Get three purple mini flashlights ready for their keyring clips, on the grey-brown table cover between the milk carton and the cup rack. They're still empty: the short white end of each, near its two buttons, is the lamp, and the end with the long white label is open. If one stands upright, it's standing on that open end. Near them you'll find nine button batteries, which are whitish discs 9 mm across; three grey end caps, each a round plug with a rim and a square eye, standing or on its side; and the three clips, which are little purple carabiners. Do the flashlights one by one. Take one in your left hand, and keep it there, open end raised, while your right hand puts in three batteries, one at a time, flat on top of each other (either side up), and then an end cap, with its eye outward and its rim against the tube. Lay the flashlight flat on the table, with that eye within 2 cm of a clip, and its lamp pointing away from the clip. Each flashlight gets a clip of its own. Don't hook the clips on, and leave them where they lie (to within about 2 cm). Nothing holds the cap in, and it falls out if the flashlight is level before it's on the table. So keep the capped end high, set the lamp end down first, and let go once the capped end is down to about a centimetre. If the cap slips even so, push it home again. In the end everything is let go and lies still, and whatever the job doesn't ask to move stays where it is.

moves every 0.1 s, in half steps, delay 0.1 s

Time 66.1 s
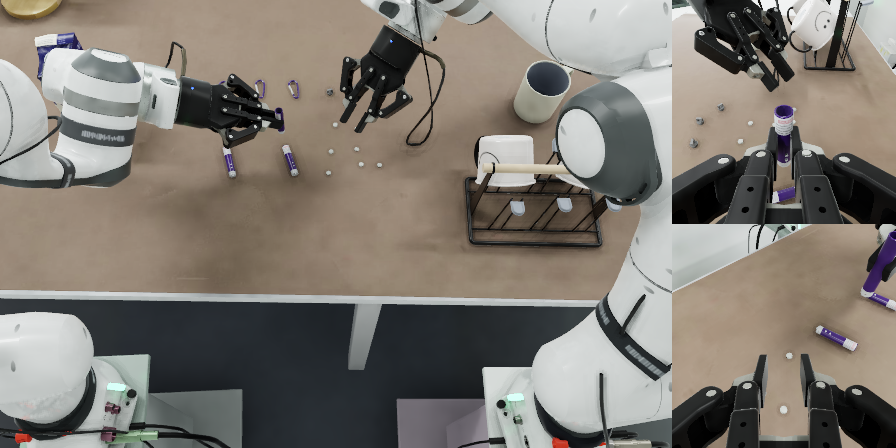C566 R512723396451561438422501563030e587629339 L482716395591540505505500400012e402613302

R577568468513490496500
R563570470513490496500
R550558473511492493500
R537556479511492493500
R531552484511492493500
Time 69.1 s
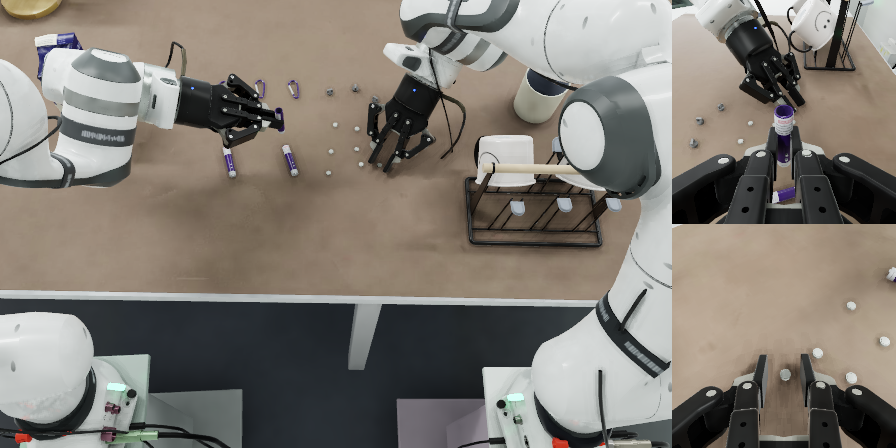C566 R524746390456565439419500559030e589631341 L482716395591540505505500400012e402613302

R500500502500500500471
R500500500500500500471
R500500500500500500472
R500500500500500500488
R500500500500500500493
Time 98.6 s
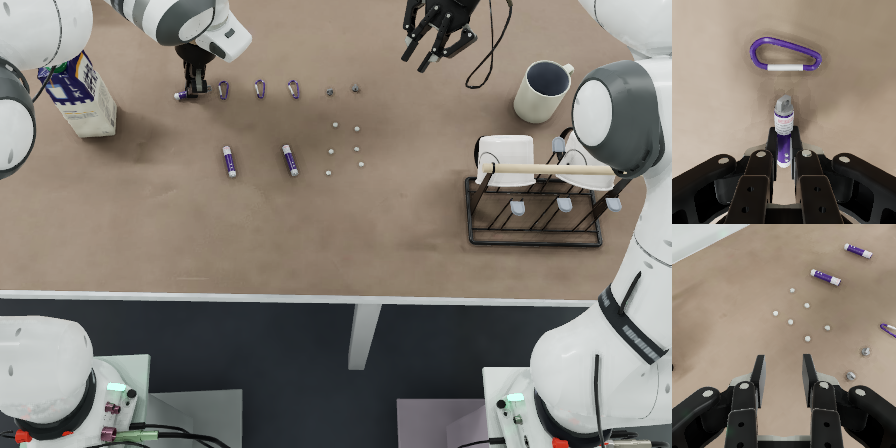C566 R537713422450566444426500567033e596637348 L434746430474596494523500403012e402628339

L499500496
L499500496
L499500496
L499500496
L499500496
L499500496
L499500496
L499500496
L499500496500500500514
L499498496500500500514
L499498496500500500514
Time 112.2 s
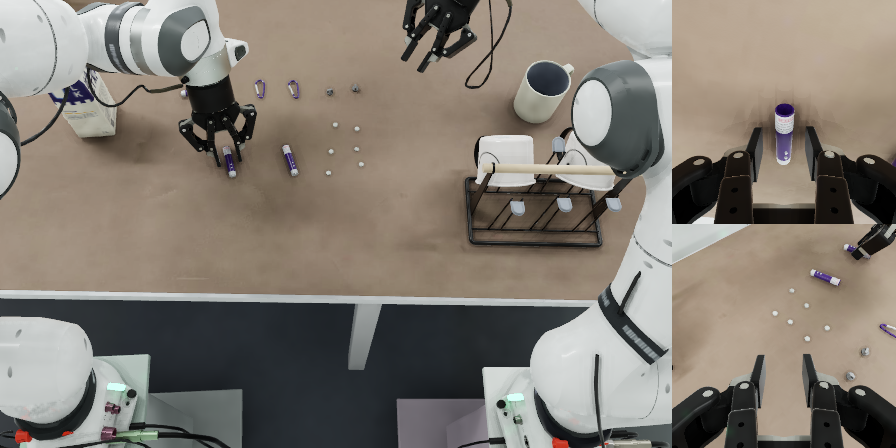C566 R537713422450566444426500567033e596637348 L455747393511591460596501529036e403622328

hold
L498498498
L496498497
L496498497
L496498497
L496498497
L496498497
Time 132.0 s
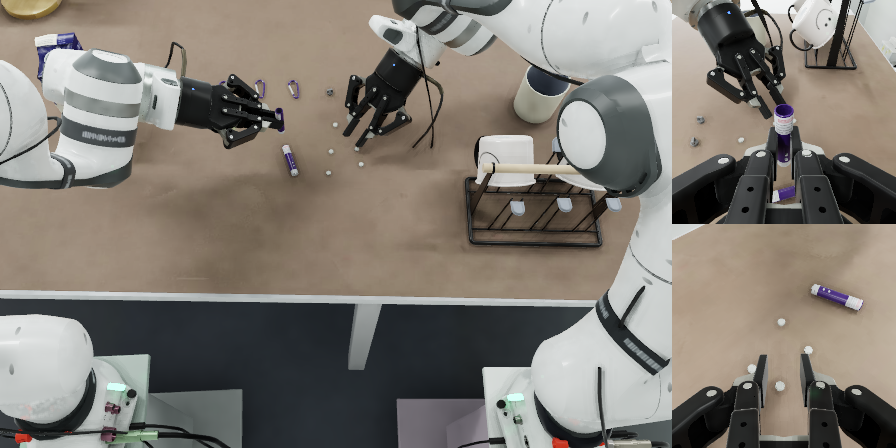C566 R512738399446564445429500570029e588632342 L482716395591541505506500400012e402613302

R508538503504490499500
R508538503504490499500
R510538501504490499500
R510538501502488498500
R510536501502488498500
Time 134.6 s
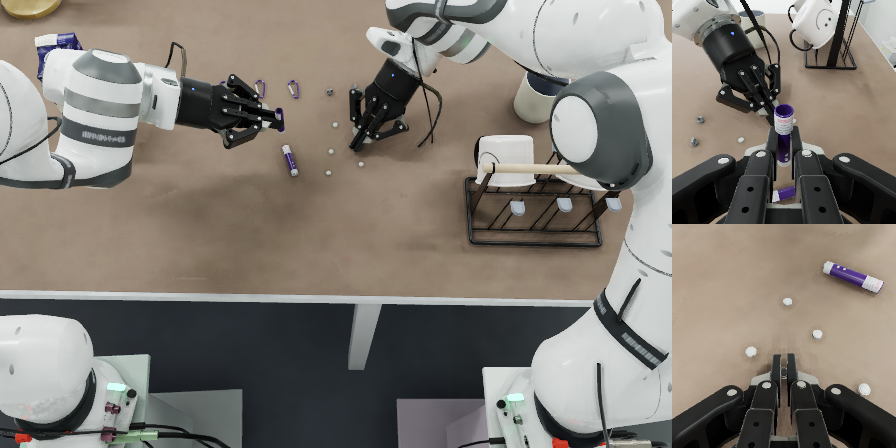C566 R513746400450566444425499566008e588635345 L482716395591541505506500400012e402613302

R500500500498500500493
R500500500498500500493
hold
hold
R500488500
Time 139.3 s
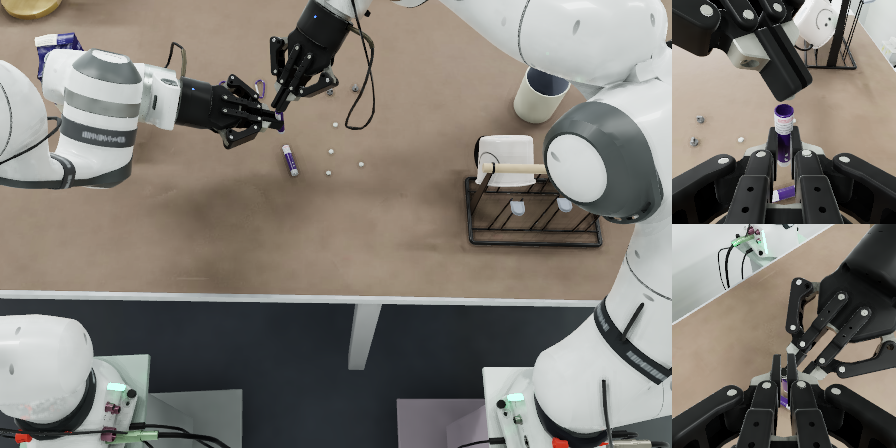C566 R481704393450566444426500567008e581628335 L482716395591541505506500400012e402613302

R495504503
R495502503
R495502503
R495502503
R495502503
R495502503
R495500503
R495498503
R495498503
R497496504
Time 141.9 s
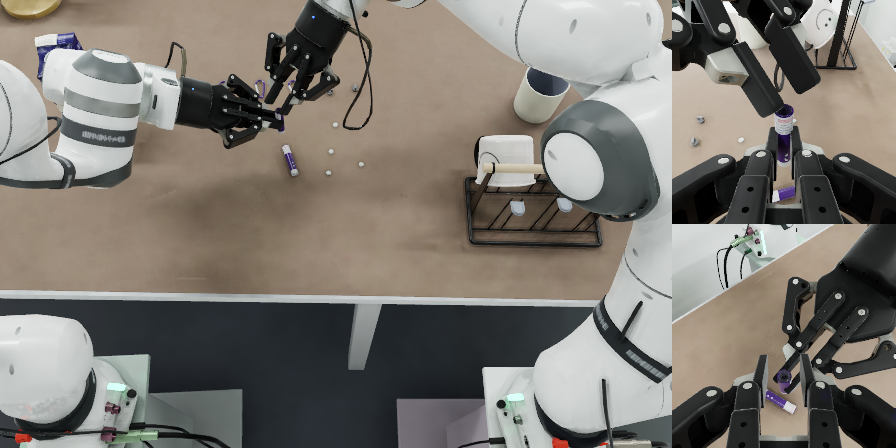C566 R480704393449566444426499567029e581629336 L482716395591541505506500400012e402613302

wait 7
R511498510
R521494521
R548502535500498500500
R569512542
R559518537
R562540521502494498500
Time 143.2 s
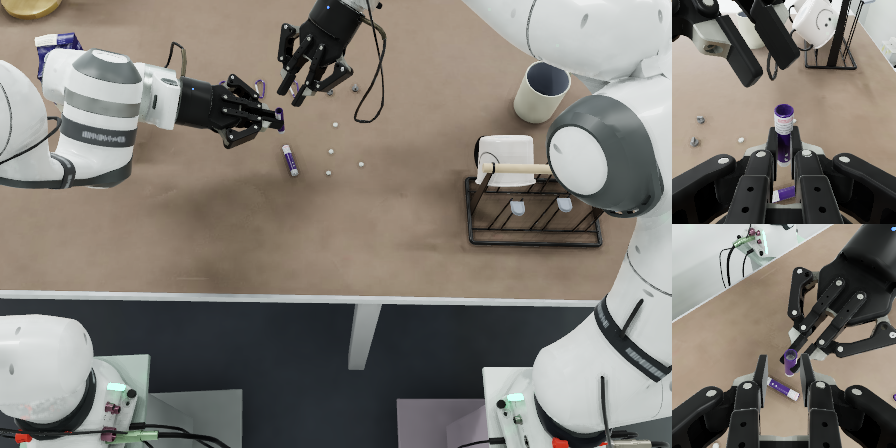C566 R486703397448564444426499567030e583629337 L482716395591541505506500400012e402613302

R560558502503490496500
R564570491503488496500
R571580482503488494500
R578584477505490495500
R583584473505490495500
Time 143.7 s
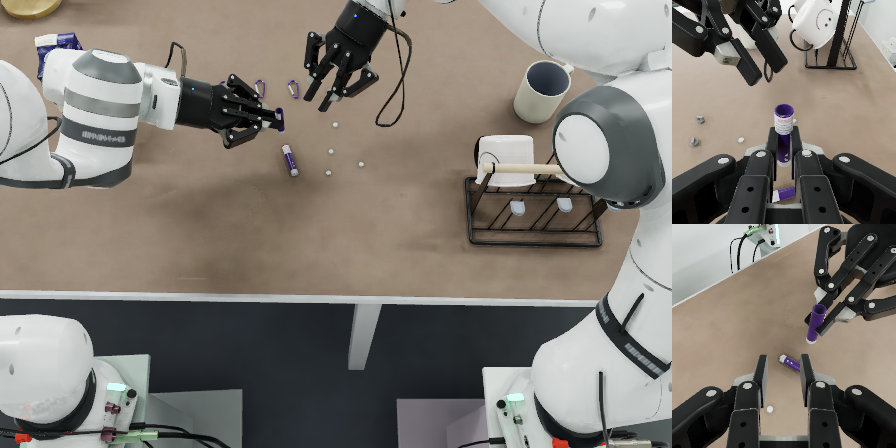C566 R497711398449563441424499565030e585630339 L482716395591541505506500400012e402613302

R564564479505492495500
R564564479507494493500
R566568479509492493500
R572576476509492493500
R568586475509492493500
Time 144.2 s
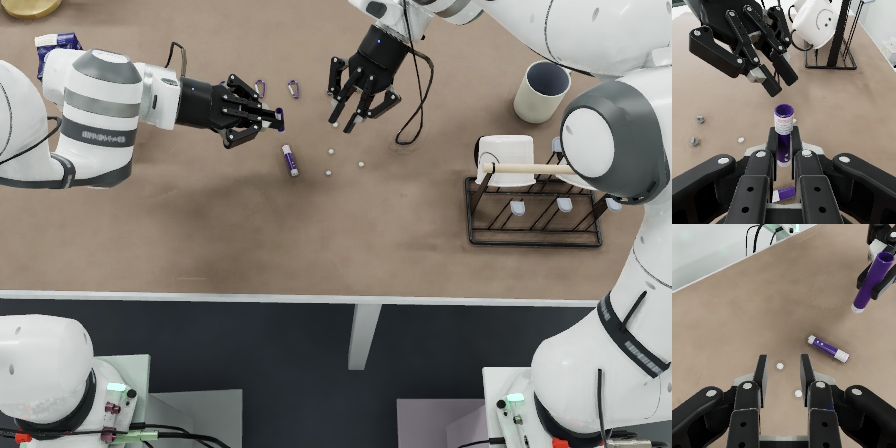C566 R507722395452562438421500561030e588630340 L482716395591541505506500400012e402613302

R560588478509494493500
R545574482507494493500
R530568486507494493500
R519564493507496495500
R513562496507496495500
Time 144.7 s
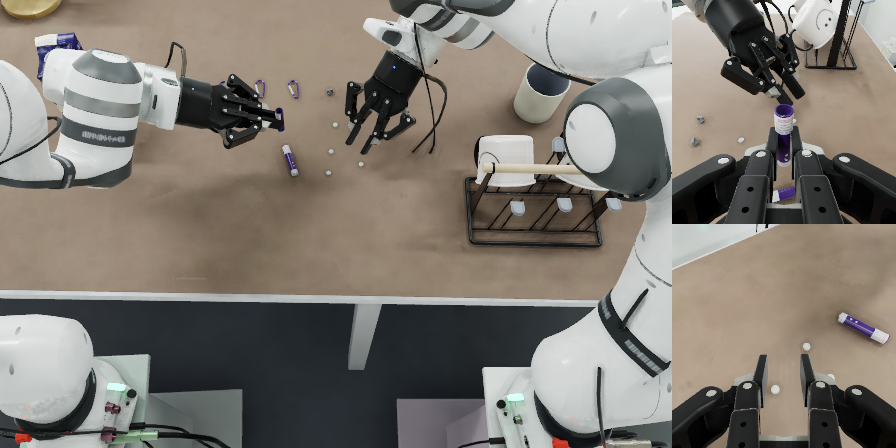C566 R513734392453563438420500560030e589630340 L482716395591541505506500400012e402613302

R512550498507496495500
R512546498507496495500
R512542498507496495500
R512540498507496493500
R513538496507496493500
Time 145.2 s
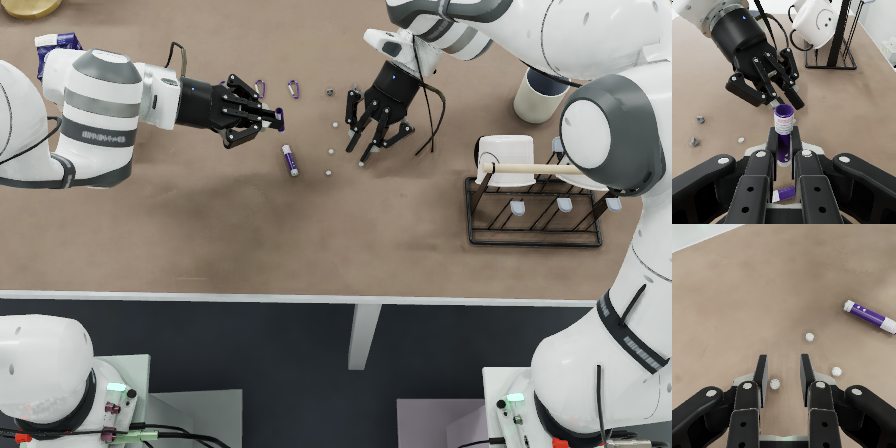C566 R513739392452562438420499560030e589632342 L482716395591541505506500400012e402613302

R515540496507494493500
R515540494507494493500
R515540494507494493500
R513534496507496495500
R513530496507496495500
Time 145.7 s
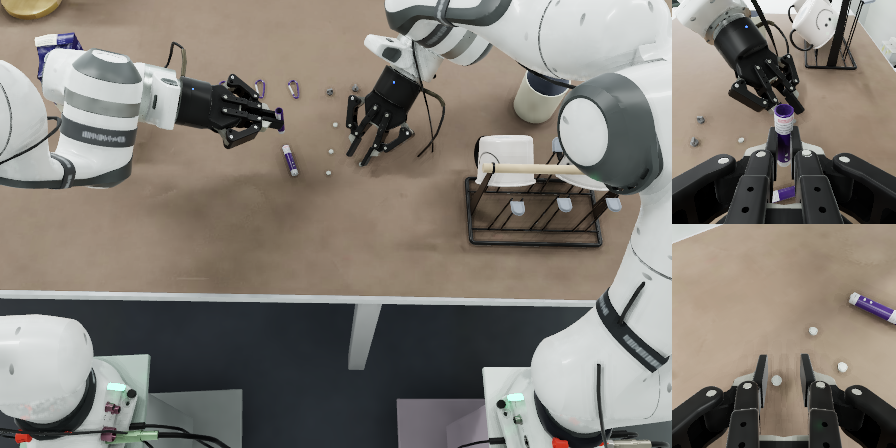C566 R514743392453562438420499560030e589633343 L482716395591541505506500400012e402613302

R513524496507496495500
R512522498507496493500
R512520498507496493500
R512520498507496493500
R511518495505496495500
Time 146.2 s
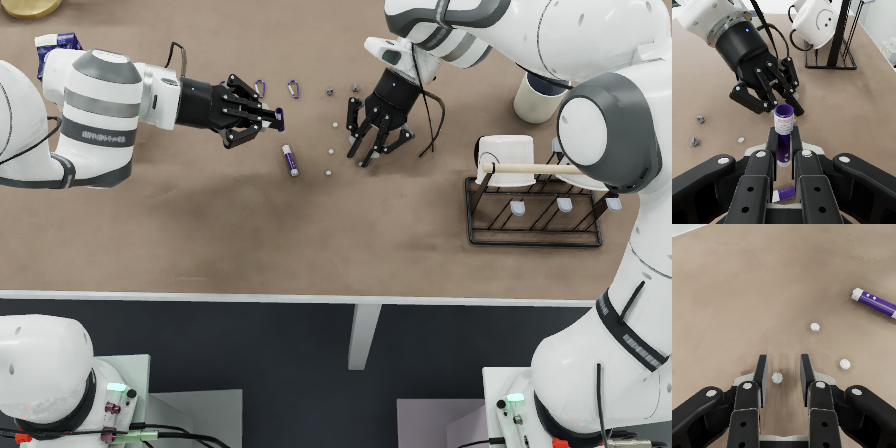C566 R514744392453563438420499560030e589633344 L482716395591541505506500400012e402613302

R509512495505496497500
R507506497
R504500499
R504500499
R504500499
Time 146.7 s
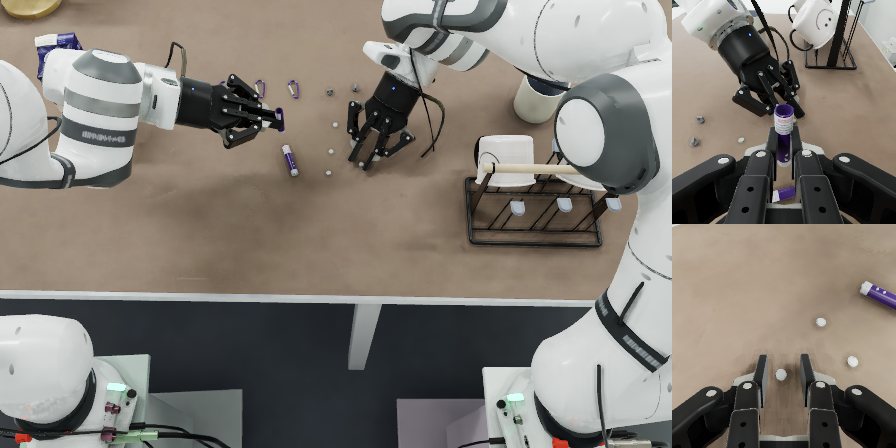C566 R515746391455565439419499559030e588633344 L482716395591541505506500400012e402613302

R504500499
R504500499
R504500499
R504500499
hold
hold
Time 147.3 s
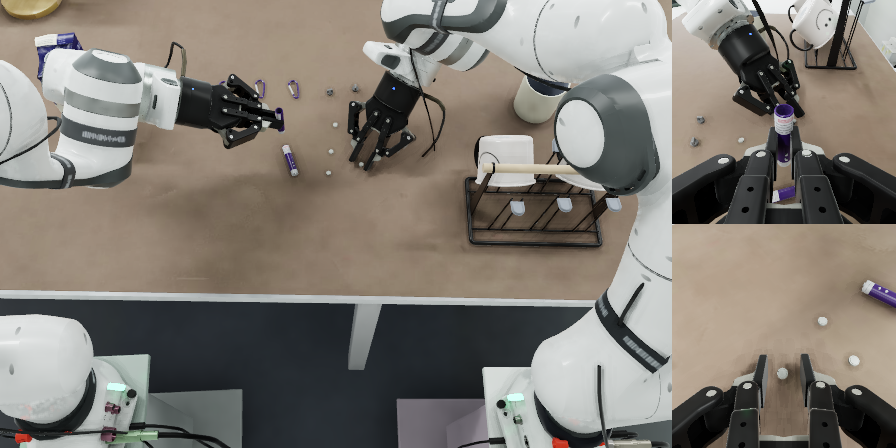C566 R515746391456566439419499558030e588633343 L482716395591541505506500400012e402613302

hold
hold
hold
R500500500498500500471
R500500500498500500471
R500500500498500500472
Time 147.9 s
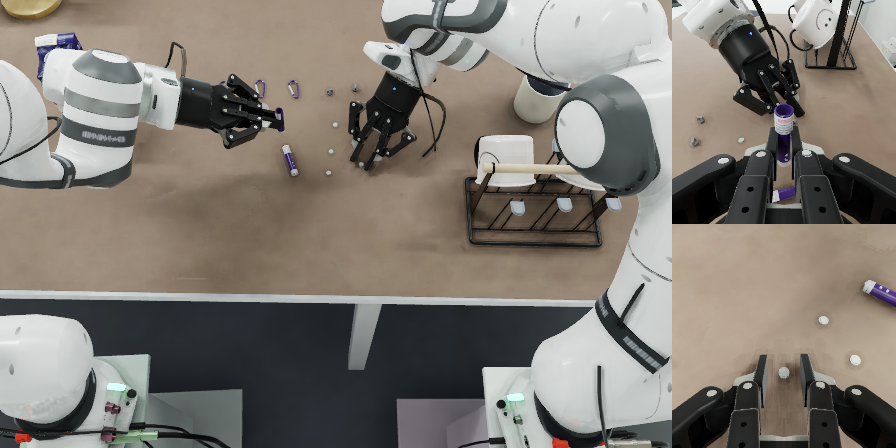C566 R516746391456566439419499558021e588633343 L482716395591541505506500400012e402613302

R498500500498500500488
R498500500498500500493
R498500500498500500493
R498500500498500500493
hold
R496486501
R496474501
R481440507498502500493
R467406516500506500493
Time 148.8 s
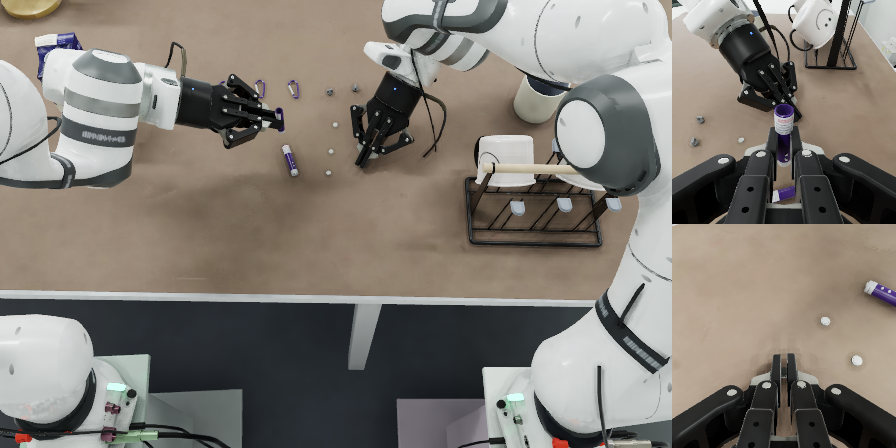C566 R516746391456566439419500558008e588632343 L482716395591541505506500400012e402613302

R444376526500510500493
R427358530500512500493
R413354532500514502493
R406356533497516504493
R404360533495516505493
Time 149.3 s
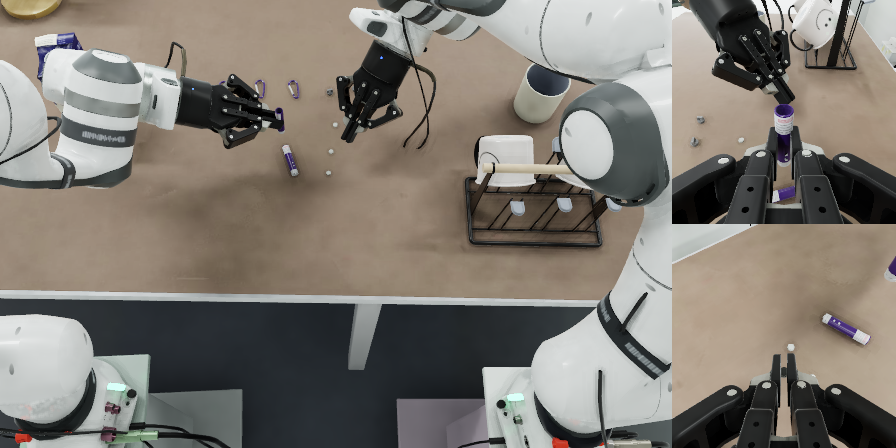C566 R508728395456568442421500561008e587629339 L482716395591541505506500400012e402613302

R404362535495516507493
R404362535493512507493
R404360535493510507493
R415374514493506507493
R426390494493504509493
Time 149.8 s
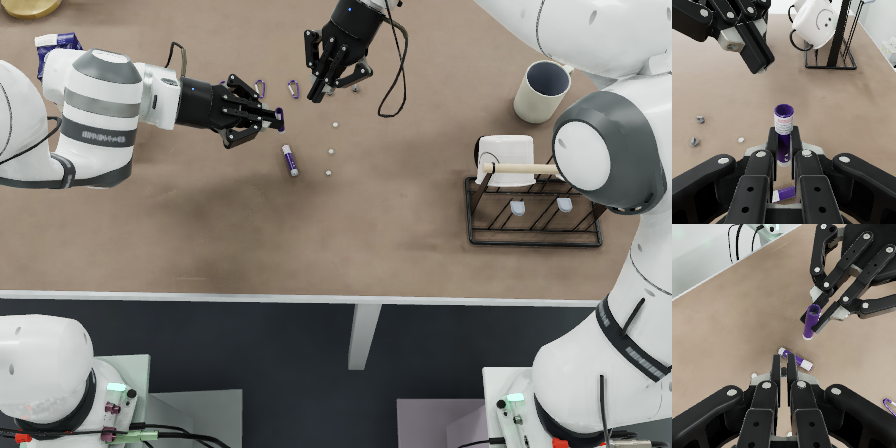C566 R494705400453569445424500565008e584628337 L482716395591541505506500400012e402613302

R433430474491504509493
R437460463491504509493
R445484462491504507493
R452498467493506507493
R463496479493508507493
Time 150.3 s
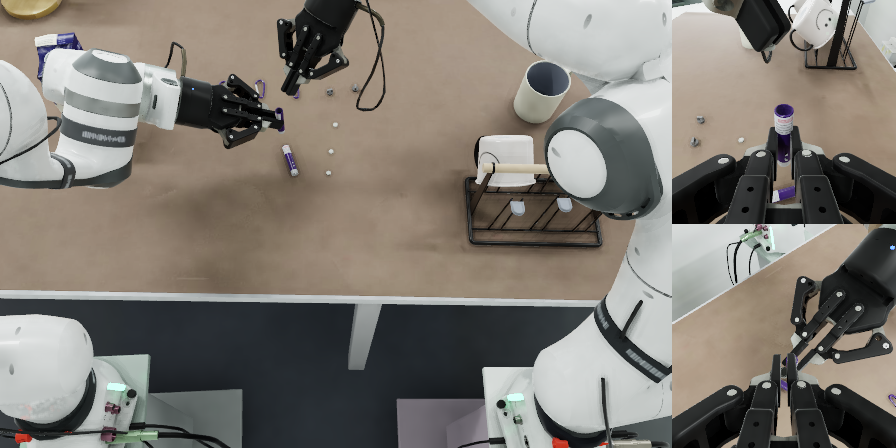C566 R485698396453568444423500564008e581628336 L482716395591541505506500400012e402613302

R472500486495508507493
R479500491495508507493
R480496495495506507493
R480496495495506507493
R480496497497506510493
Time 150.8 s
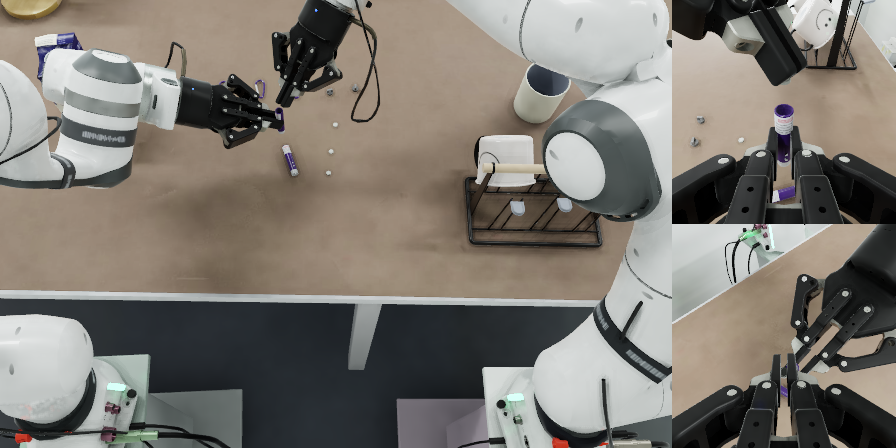C566 R483702394453568444424502565008e581628336 L482716395591541505506500400012e402613302

R480498499497506510493
R480498499497504510493
R480498497497504510493
R480496499497504510493
R478496501496504512493
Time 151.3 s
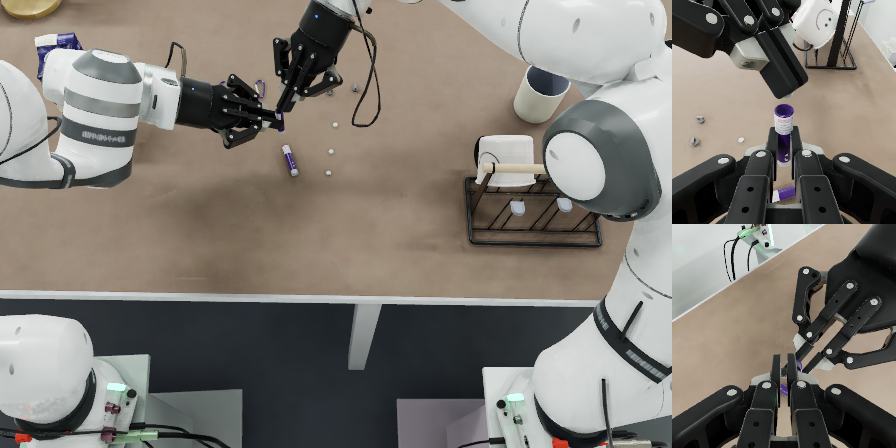C566 R483705393453569444425503566008e581628336 L482716395591541505506500400012e402613302

R478492501496502512493
R478488501496502512493
R478486501496502512493
R478486501496502512493
R478486501496502512493
R478486501496502512493
R481490503499502510493
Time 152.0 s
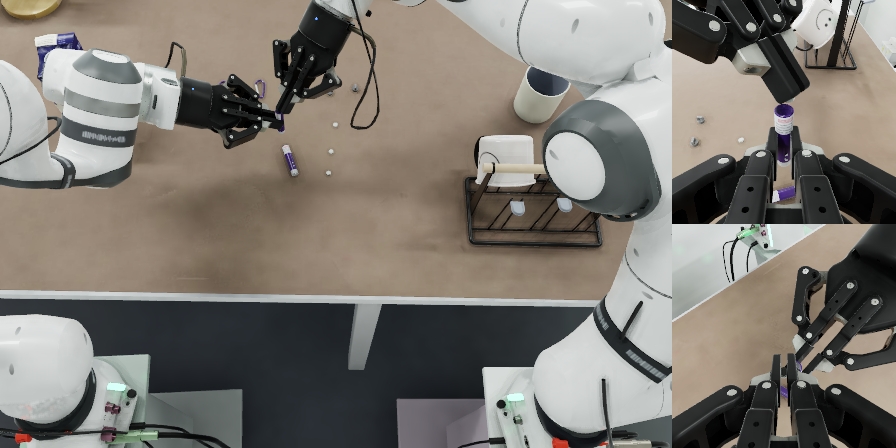C566 R482705393452568444425502566008e581628336 L482716395591541505506500400012e402613302

R487492504499502506493
R492494503
R496496501
R498496502
hold
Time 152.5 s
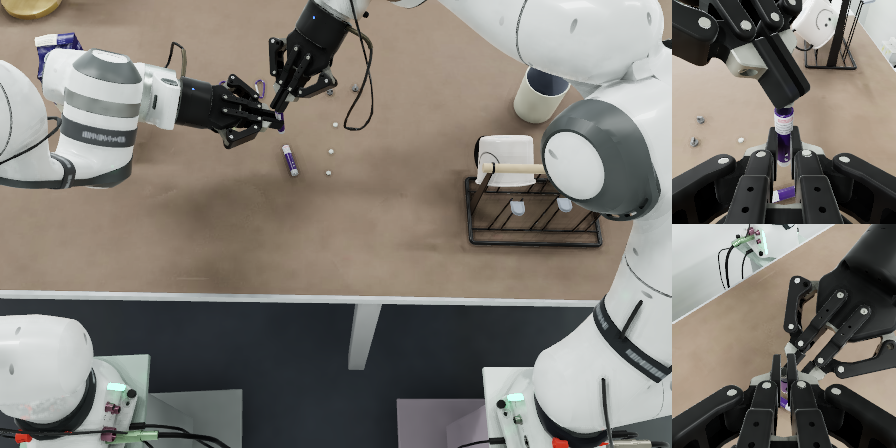C566 R480705393450566444425500567008e581629336 L482716395591541505506500400012e402613302

hold
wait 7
R502500500500500500522
R502500498500500500522
R500500498500500500522
R500500498500500500510
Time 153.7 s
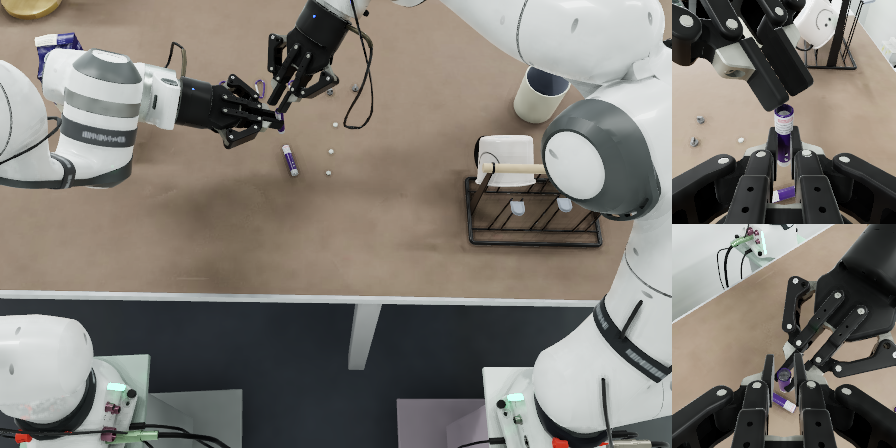C566 R480704394449566444426499567024e581629336 L482716395591541505506500400012e402613302

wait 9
R512498512
R523494523
R538500546
R550506564
R549512568
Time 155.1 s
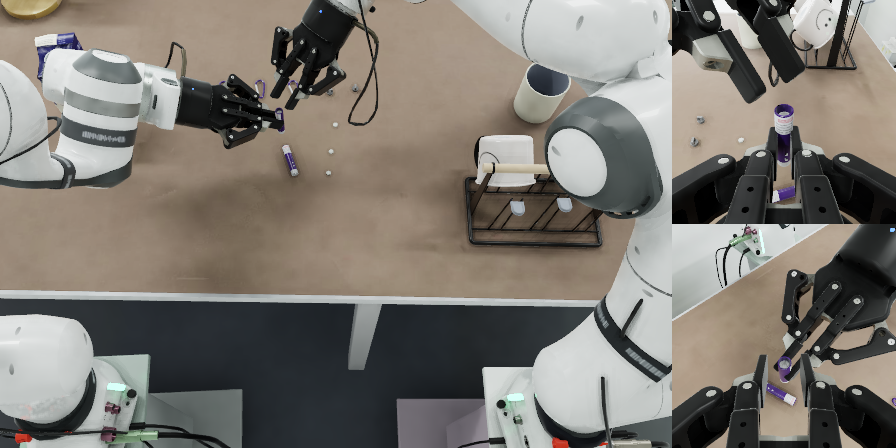C566 R483704397448565445427499568030e582629337 L482716395591541505506500400012e402613302

R546534573
R540552574501494496500
R538566576501492494500
R526554556503492494500
R526556558503492494500
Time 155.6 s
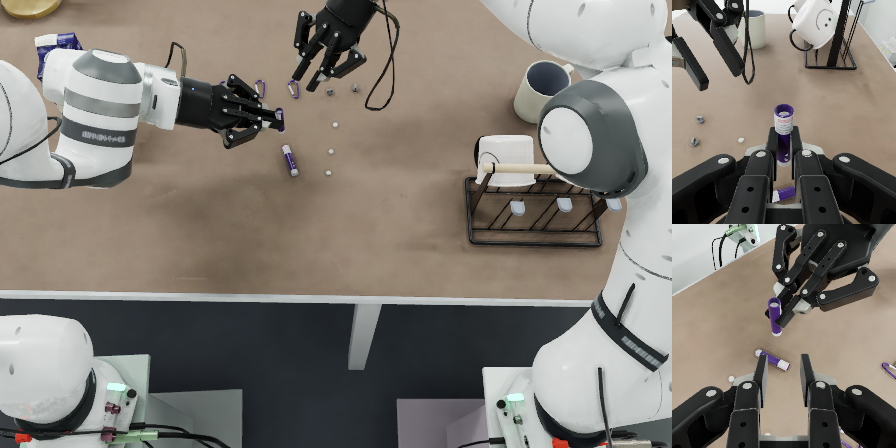C566 R491709409446564445428499569030e583636345 L482716395591541505506500400012e402613302

R530556561503492494500
R535562568503492494500
R530550557503494494500
R530556559503494494500
R532562563505492495500
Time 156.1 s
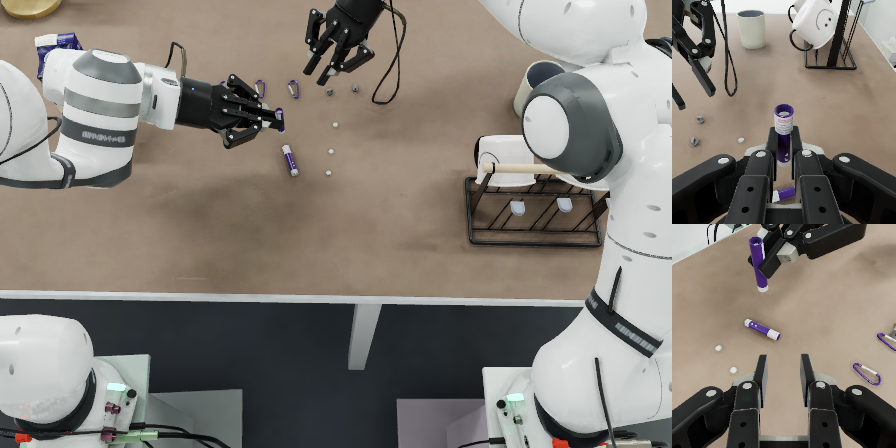C566 R495718419446563444428499569030e583646353 L482716395591541505506500400012e402613302

R535568568505492493500
R529554555505492493500
R523564550503494494500
R518570543505494493500
R515566534505492493500
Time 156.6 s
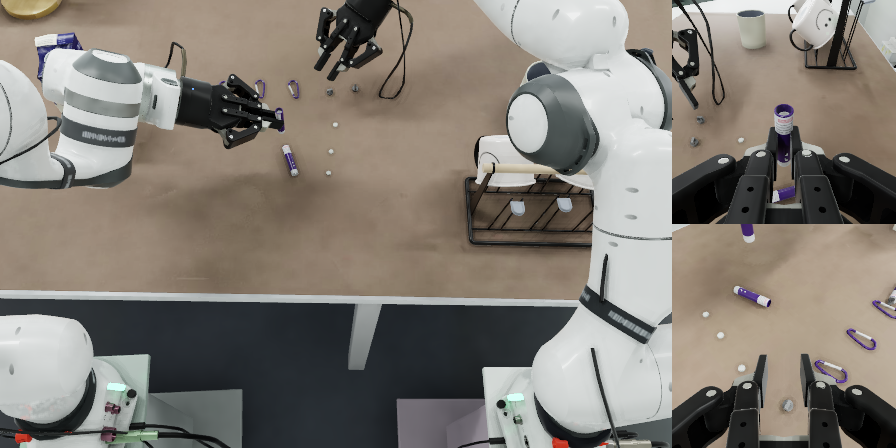C566 R499728428445562444428499569030e582657360 L482716395591541505506500400012e402613302

R509566521505492493500
R504560513505492493500
R501556504505492491500
R502542502507492491500
R503538505508492489500
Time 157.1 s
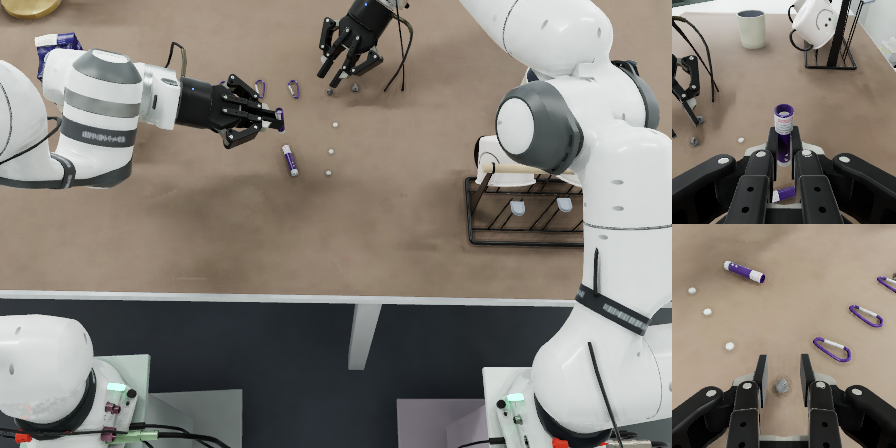C566 R500737431445561443428499569030e582665363 L482716395591541505506500400012e402613302

R505536507508494489500
R505536507510494489500
R505538507509494491500
R507538505507494491500
R508540501507494491500
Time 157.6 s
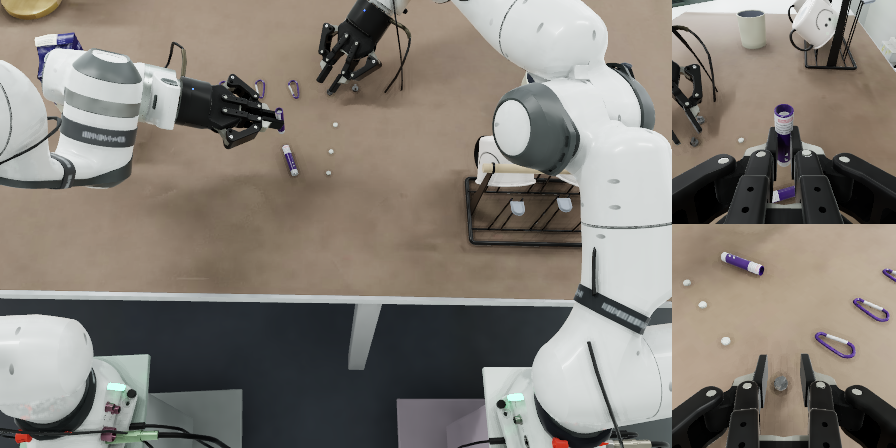C566 R499741431445561443427499569030e581667364 L482716395591541505506500400012e402613302

R508538501508494489500
R508532501508494489500
R508526501508494489500
R508522501507494491500
R508520501507494491500
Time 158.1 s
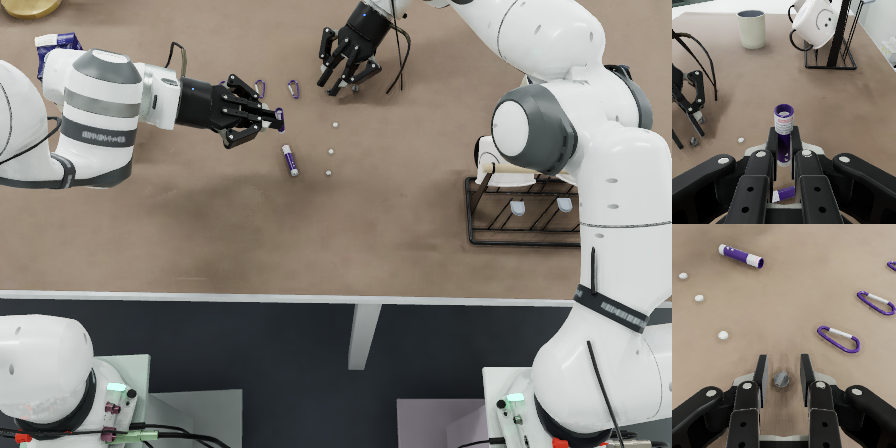C566 R499743431445561443427499569030e581668364 L482716395591541505506500400012e402613302

R508520501507494491500
R504516501507494491500
R502510500505496495500
hold
R504500503
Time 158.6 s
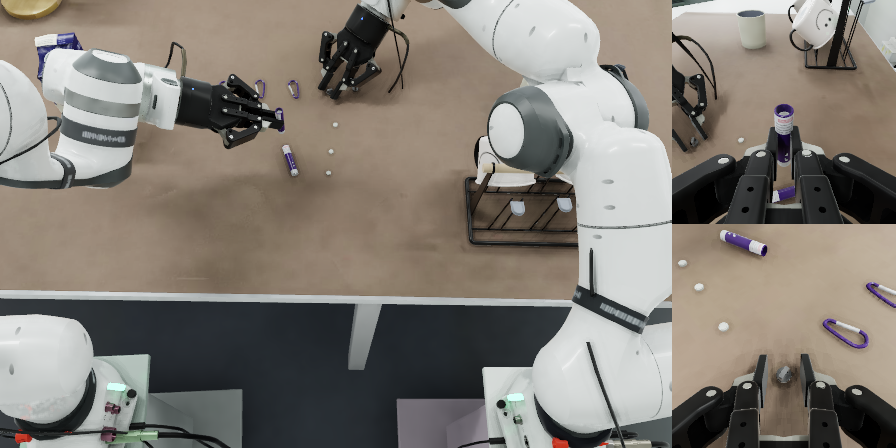C566 R500746431449565443426500567030e580668364 L482716395591541505506500400012e402613302

R504500503
R504500501
hold
hold
hold
R502500500500500500471
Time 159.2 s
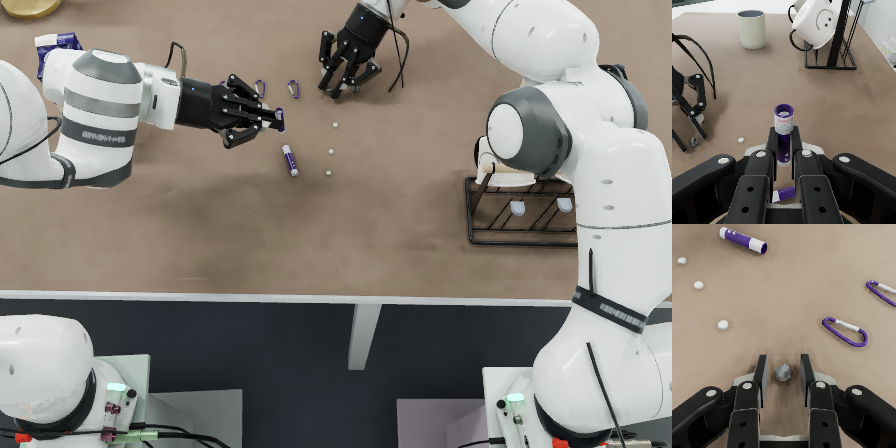C566 R500746431449565444425500567030e580668364 L482716395591541505506500400012e402613302

R502500500500500500471
R502500500500500500472
R500500498498500500488
R500500498498500500490
R500500498498500500490
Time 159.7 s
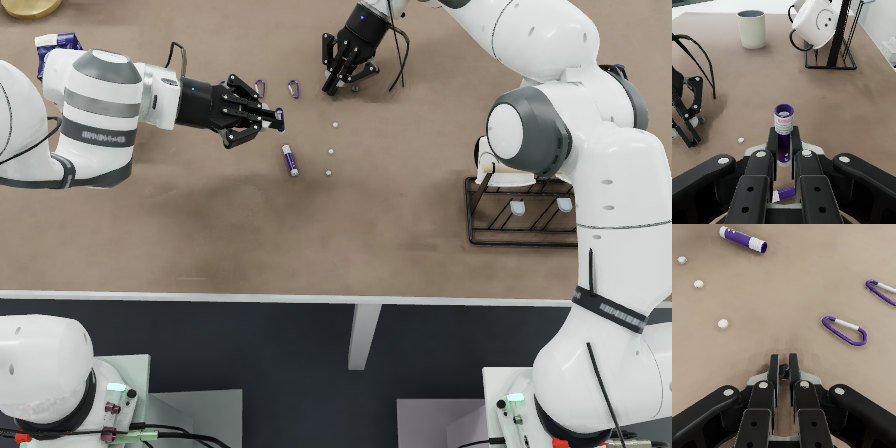C566 R500746431450566444425499567012e580668364 L482716395591541505506500400012e402613302

R500500498498500500490
hold
R499486496
R499472494
R491438480
R484406467
R476378444
R469362421
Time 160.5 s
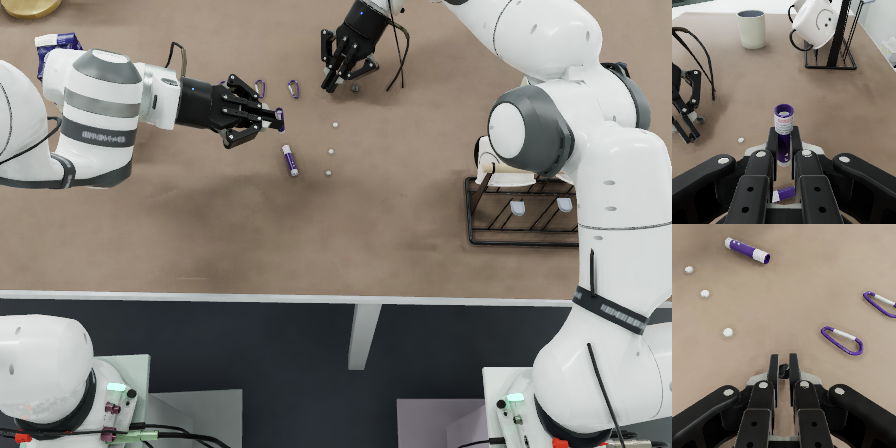C566 R499741430450566444424499565012e580665362 L482716395591541505506500400012e402613302

R467358404
R466360396496506499490
R466366394496508501490
R466372396496510501490
R468376399496510501490
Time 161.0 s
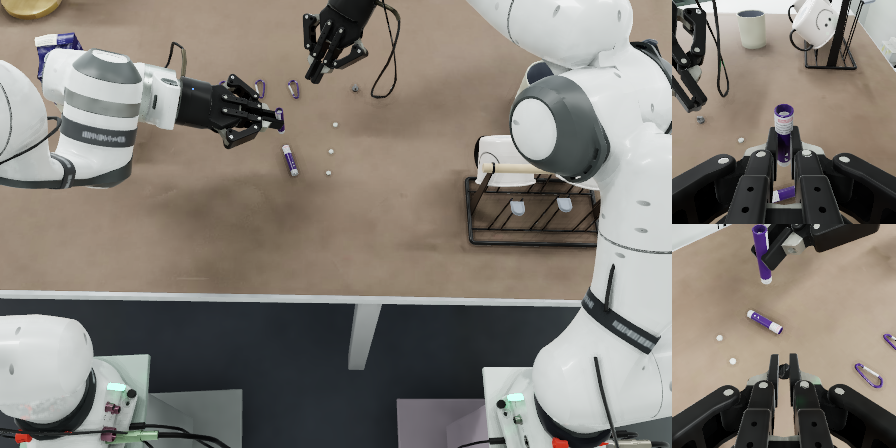C566 R493717417453567443422499563012e581646353 L482716395591541505506500400012e402613302

R468378399496512501490
R466392412495512503490
R464406424495510503490
R461442434495510503490
R456472437495510503490
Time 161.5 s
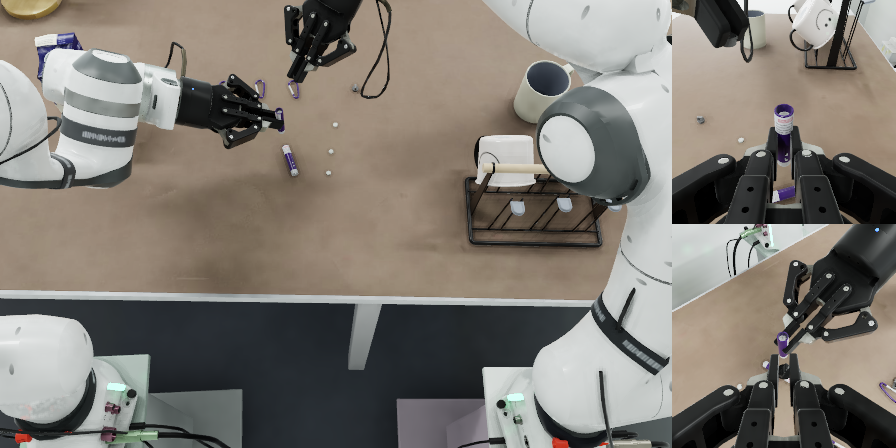C566 R487697402453567443422499563012e582633341 L482716395591541505506500400012e402613302

R457500445493510503490
R460514452493510503490
R471510466495510503490
R479510475495510503490
R484508482497510504490
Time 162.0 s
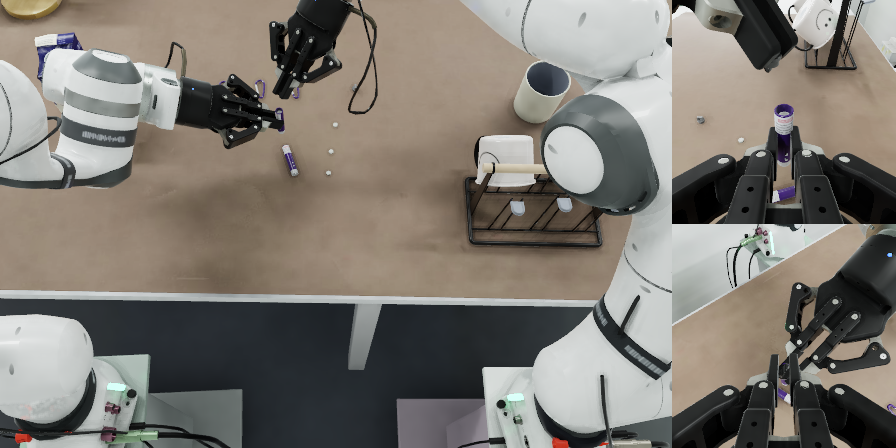C566 R482699395453567442423500563012e581630338 L482716395591541505506500400012e402613302

R486502486497510504490
R486502486497510504490
R488500486497508506490
R486502486497508506490
R486502488499508506490
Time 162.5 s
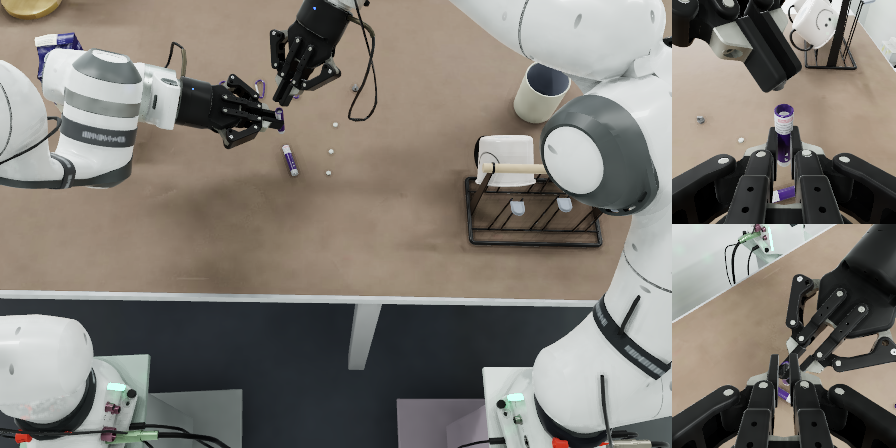C566 R482703395453567443423501564012e581630338 L482716395591541505506500400012e402613302

R485502490499506506490
R485500490499506506490
R485500490499506506490
R485498490499506508490
R485494490499506508490
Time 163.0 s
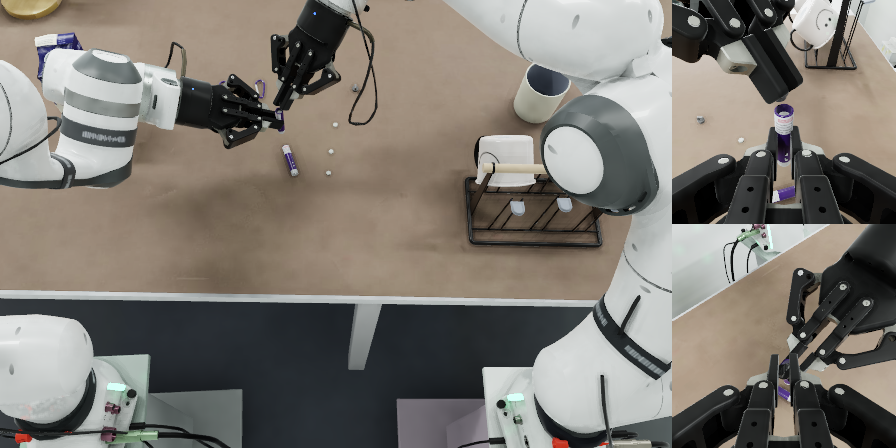C566 R482705395453567443424502565012e581630338 L482716395591541505506500400012e402613302

R485492490499504508490
R485490492499506508490
R485488492499506508490
R485488492499506508490
R491490491499504506490
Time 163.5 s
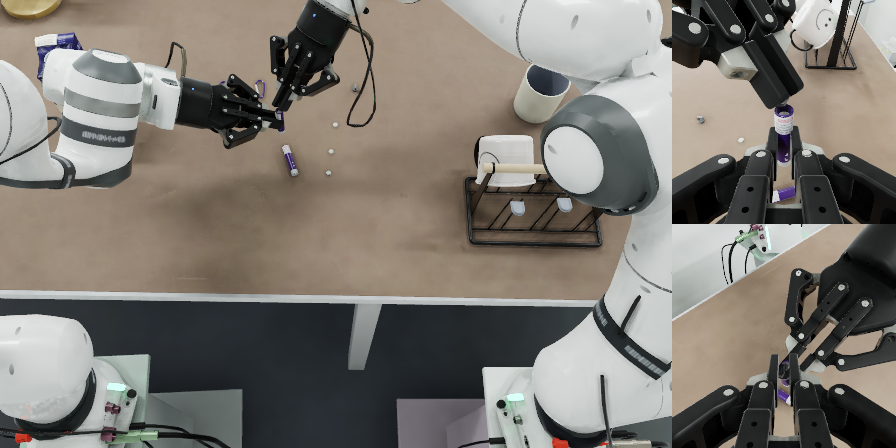C566 R481705394451566443425501566012e581630338 L482716395591541505506500400012e402613302

R497492492
R501494494
R503494496
R504496499
R504500501
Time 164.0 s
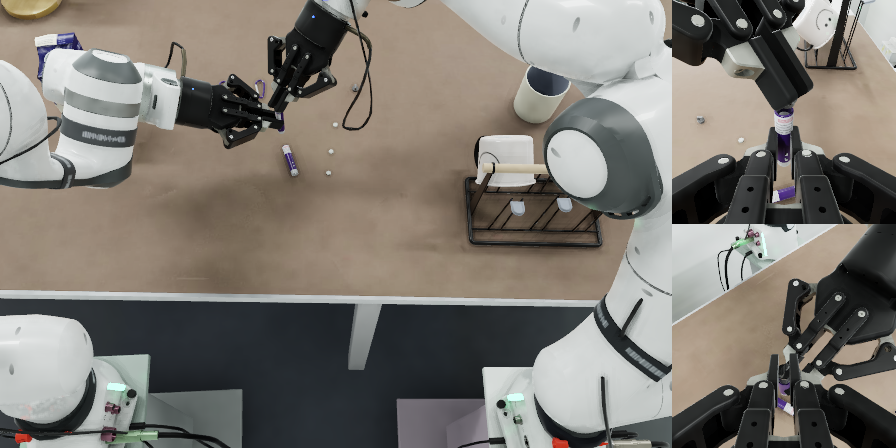C566 R480704393449565444426500567012e581629337 L482716395591541505506500400012e402613302

R502502502
R501502504
hold
hold
hold
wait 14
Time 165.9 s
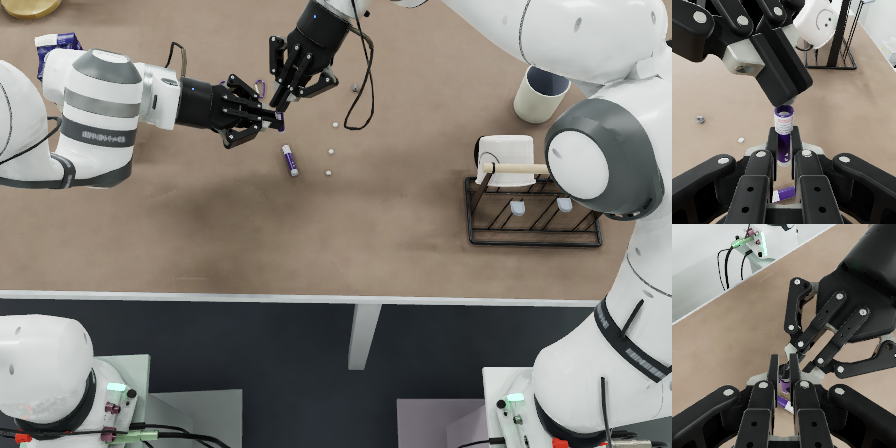C566 R481704393449565444426500567012e581628336 L482716395591541505506500400012e402613302

hold
hold
hold
hold
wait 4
R500500500500500498522
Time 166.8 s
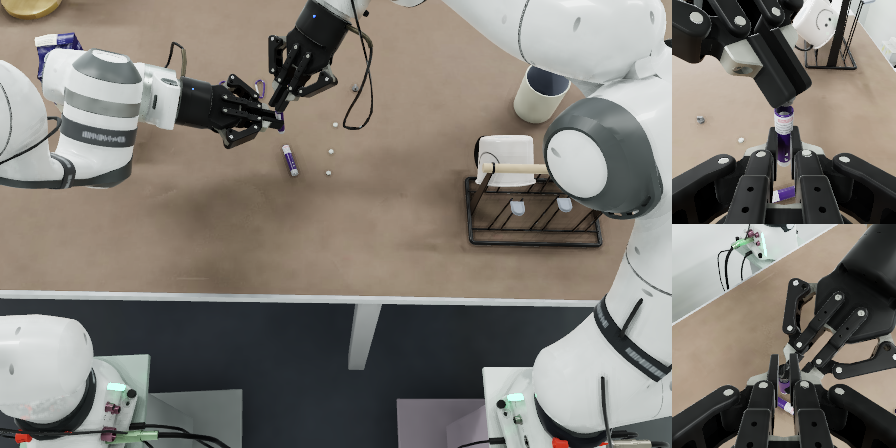C566 R480704393449565444426499567012e581629337 L482716395591541505506500400012e402613302

R500500500500500498522
R500502500500500498522
R502502500500500498511
hold
hold
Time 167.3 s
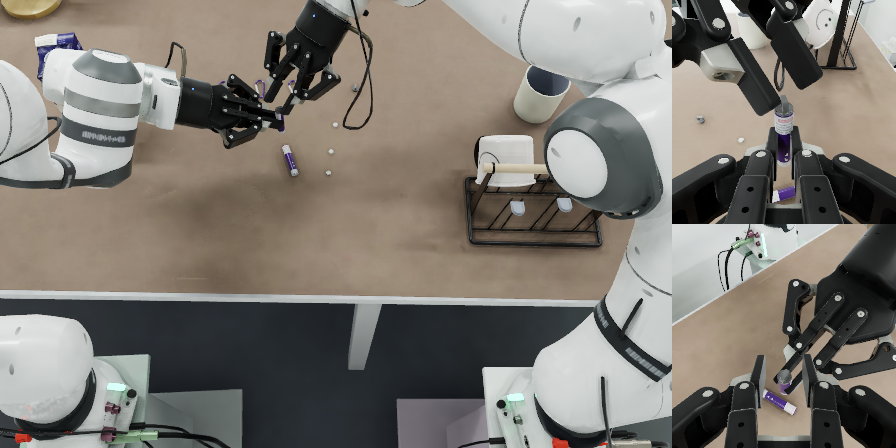C566 R480704393449565444425499567033e581629337 L482716395591541505506500400012e402613302

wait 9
R507494507
R512486514
R530476532
R545470551
R564482560
